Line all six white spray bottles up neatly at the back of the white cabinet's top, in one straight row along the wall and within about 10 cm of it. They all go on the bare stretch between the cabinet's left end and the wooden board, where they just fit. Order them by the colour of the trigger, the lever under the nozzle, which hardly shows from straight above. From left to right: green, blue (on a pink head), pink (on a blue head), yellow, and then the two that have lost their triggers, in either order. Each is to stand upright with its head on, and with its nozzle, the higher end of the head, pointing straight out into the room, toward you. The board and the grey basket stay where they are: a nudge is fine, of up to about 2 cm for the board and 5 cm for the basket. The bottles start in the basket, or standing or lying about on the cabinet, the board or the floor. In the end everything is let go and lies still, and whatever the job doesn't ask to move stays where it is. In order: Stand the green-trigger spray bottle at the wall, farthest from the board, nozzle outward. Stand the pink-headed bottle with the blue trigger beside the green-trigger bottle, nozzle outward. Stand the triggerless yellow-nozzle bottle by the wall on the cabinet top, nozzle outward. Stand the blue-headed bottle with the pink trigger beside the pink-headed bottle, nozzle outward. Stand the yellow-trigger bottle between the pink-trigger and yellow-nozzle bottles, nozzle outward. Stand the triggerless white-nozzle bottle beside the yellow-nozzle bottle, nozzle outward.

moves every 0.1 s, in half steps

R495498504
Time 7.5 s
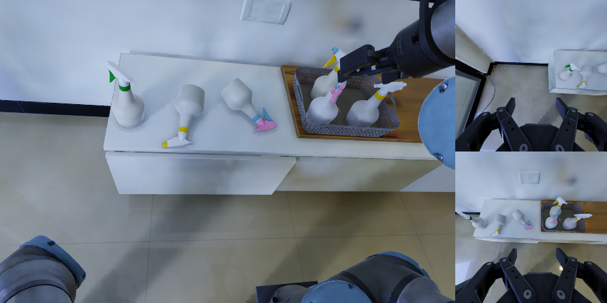C557 R575585351495589546599499512087 L391582333493587548599501513088

R484494515497496498500
R463486532491490496500
R443480552486482492500
R419478567484478491500
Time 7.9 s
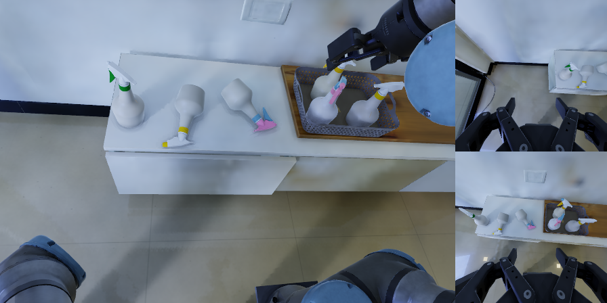C557 R567582358495591540598497519087 L391582333493587548599501513088

R400482580481474488500
R378488588478470486500
R359498597476466485500
R341512598475464483500
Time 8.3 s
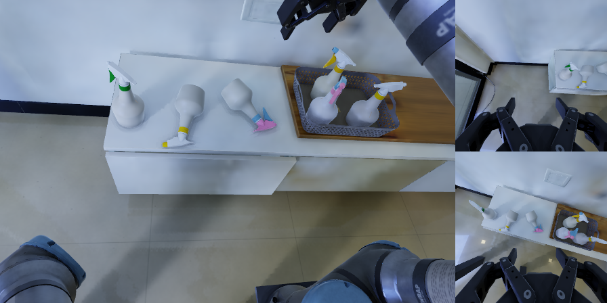C557 R545580374497596527592492538087 L391582333493587548599501513088

R325528596472462484500
R311546588470460483500
R302564579472460481500
R298582565472460481500
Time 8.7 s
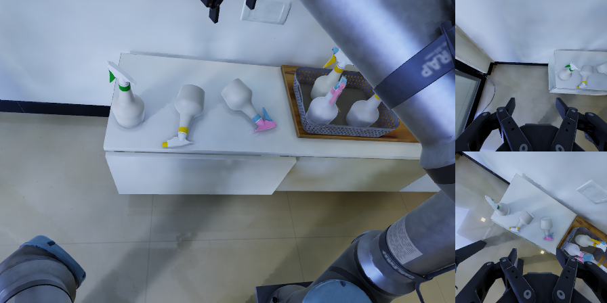C557 R510589390504600509579491561087 L391582333493587548599501513088

R301596550473462482500
R307608532473462482500
R322616516476466482500
R338618502478468483500
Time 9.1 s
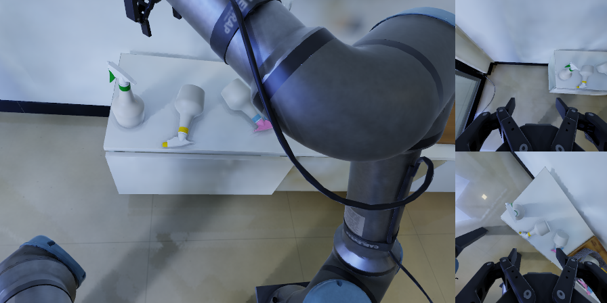C557 R480606396514599496563494577087 L391582333493587548599501513088

R358614493481472486500
R380604487482474487500
R405588483486480489500
R432568484489486492500
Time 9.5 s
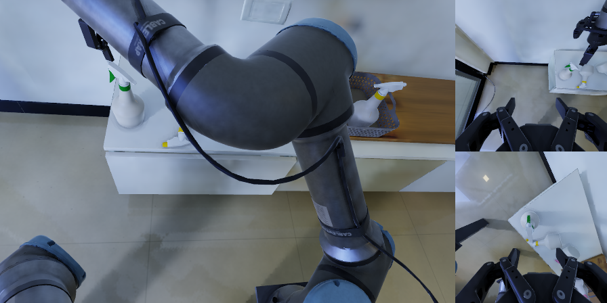C557 R457625394524596488550499587087 L391582333493587548599501513088

R458542489494492495500
R482520494
R494506498
hold
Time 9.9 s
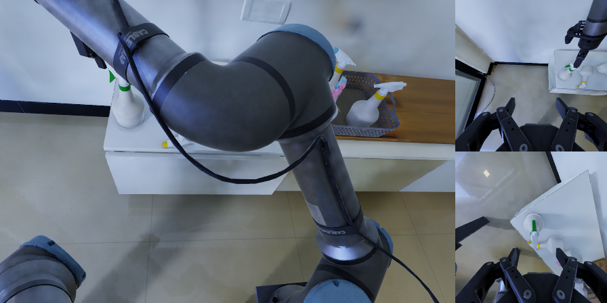C557 R452631392526595486547500588087 L391582333493587548599501513088

hold
hold
R498512499500498500461
R498522499500496500461
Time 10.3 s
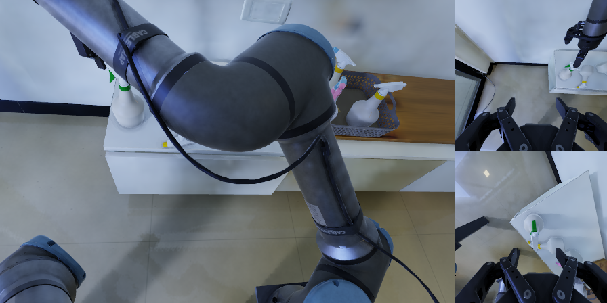C557 R452632392526595486546500589080 L391582333493587548599501513088

R498530499500496500461
R498522499500498500476
R500520500500498500490
R500518500
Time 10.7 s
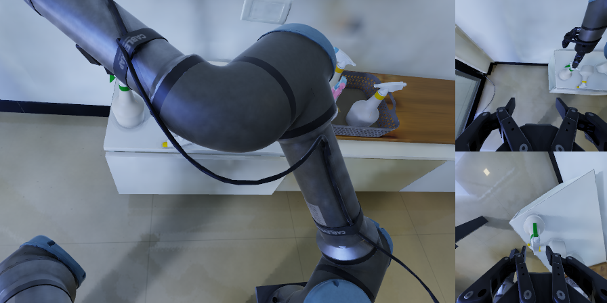C557 R451636392527595486545500589048 L391582333493587548599501513088

R500518500
R500510500
R500508500
R500506500
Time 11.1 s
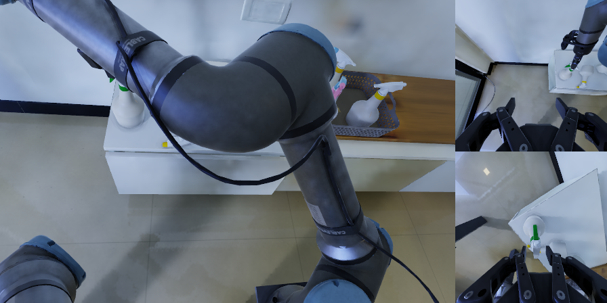C557 R451639392527595486545500590048 L391582333493587548599501513088

R500504500500498500460
R501502498500498500460
R500498500502498501460
R500498500502500501467
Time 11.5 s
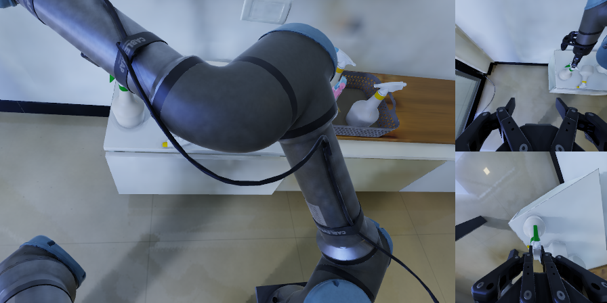C557 R451640392527595486544500590018 L391582333493587548599501513088

R500496500500500500482
R501498498500500500485
R500500500500500500485
R500502500500500500485
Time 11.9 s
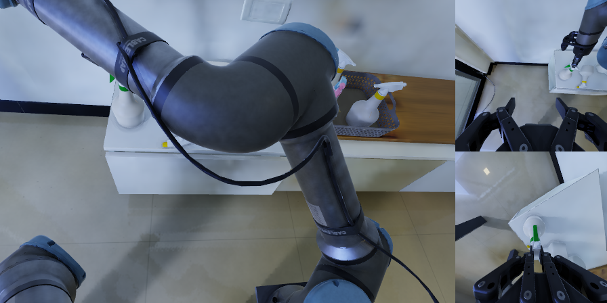C557 R452640392527595487544500590014 L391582333493587548599501513088

hold
hold
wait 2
R500490500
R500478500
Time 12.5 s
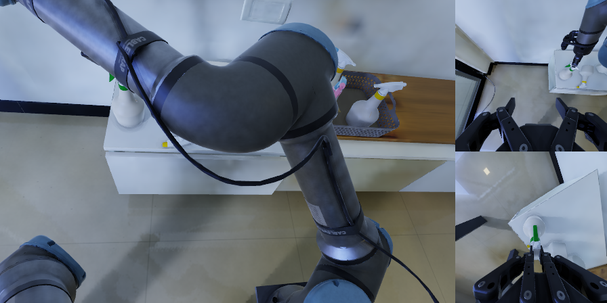C557 R451638392527595487544500590014 L391582333493587548599501513088

R500468500
R500468500
R500478500
R500490500
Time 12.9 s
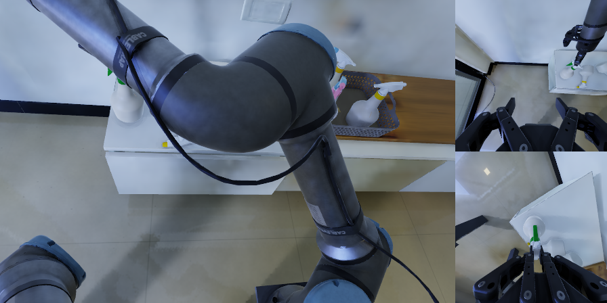C557 R451634392527595487544500590014 L391582333493587548599501513088

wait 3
R500500503500498500490
R497500510499490504490
R496500522500480507490
R495500534500470510490
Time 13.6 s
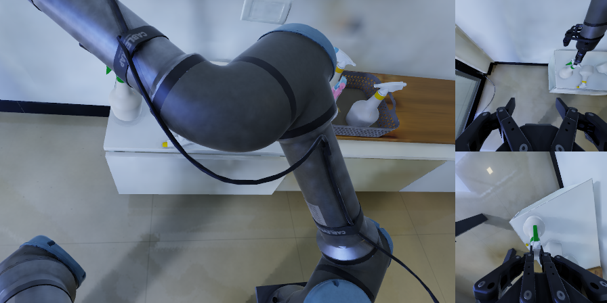C557 R451634394525596488536502593014 L391582333493587548599501513088

R495500544500462513490
R493498550501454516490
R493496555502448514490
R495496556503446512490
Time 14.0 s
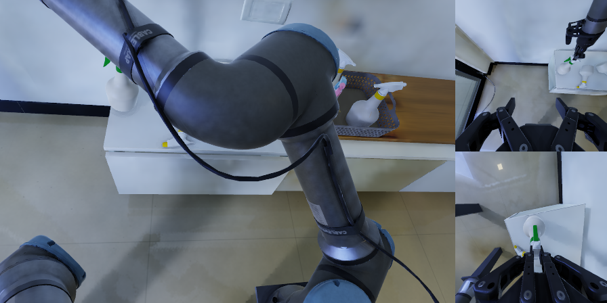C557 R449633402519598494511503599014 L391582333493587548599501513088

R495494559504446511490
R494494558504446511490
R496494555506450509490
R498492549505454506490
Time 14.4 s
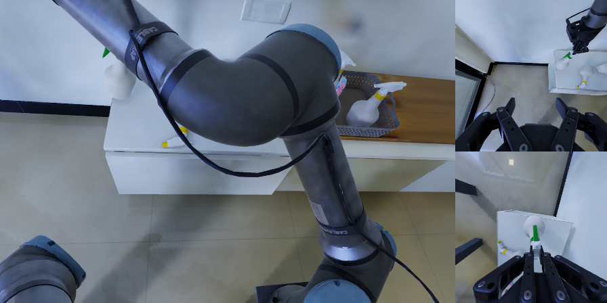C557 R448632413513599504473500596014 L391582333493587548599501513088

R500492540504462505490
R500492530505472504490
R500496520503484502490
R503498510502492501490
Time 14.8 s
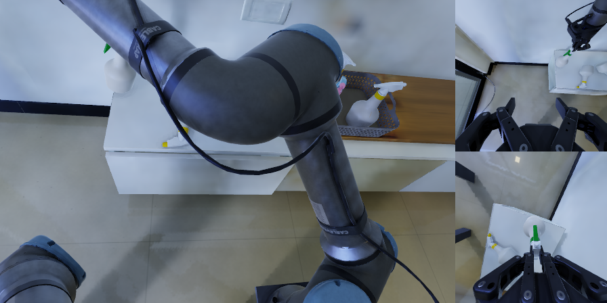C557 R448631418510599508458497591014 L391582333493587548599501513088

R502496504
hold
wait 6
R500500503
R500500507500494500490
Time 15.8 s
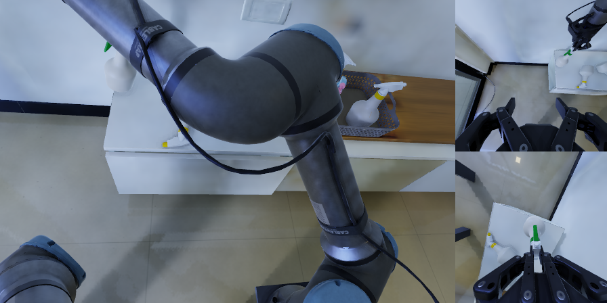C557 R448631418509599508457497590014 L391582333493587548599501513088

R498502513503486500490
R496508519503476500490
R494510528503468500490
R493508532503462500490
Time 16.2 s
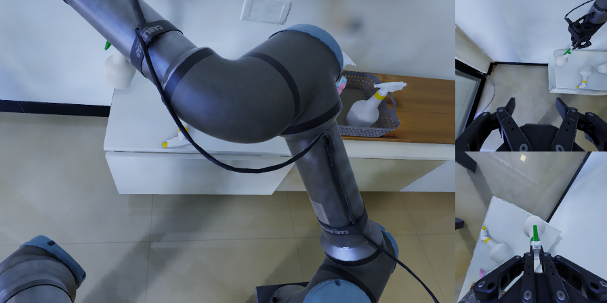C557 R447631422508599510446495584014 L391582333493587548599501513088

R494512538504458498490
R494512541506454499490
R493514545505450496490
R495512546507448498490
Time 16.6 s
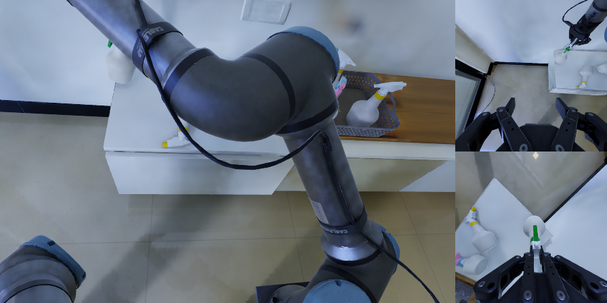C557 R446633430504599516421493561014 L391582333493587548599501513088

R495514546506448495490
R497510548508448496490
R497510548508448493490
R498510546509450492490
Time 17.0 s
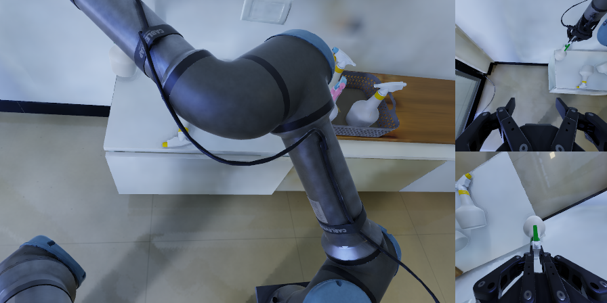C557 R445634438501598522405494532014 L391582333493587548599501513088

R499510542509452492490
R498508539509456492490
R501508536509460492490
R501510531508468493490
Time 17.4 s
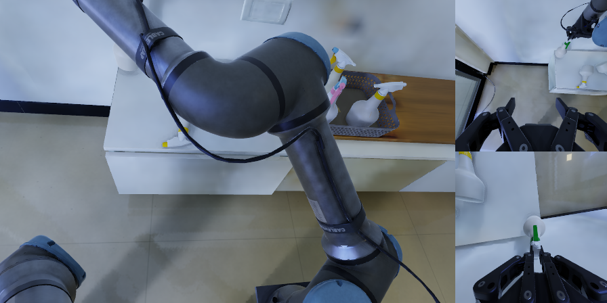C557 R445635445499596527400497505014 L391582333493587548599501513088

R501508526506474495490
R501510518504480495490
R500508510502486494490
R501504506501494498490
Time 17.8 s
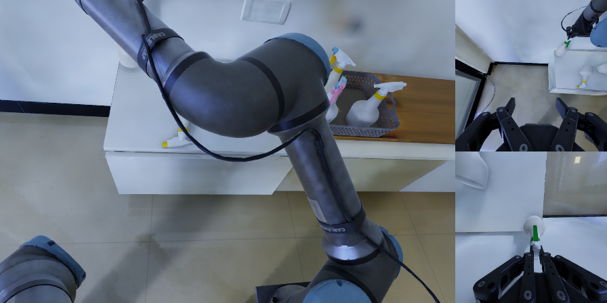C557 R445635448498596529400500493014 L391582333493587548599501513088

R499504502
R497506500
R500500500
hold
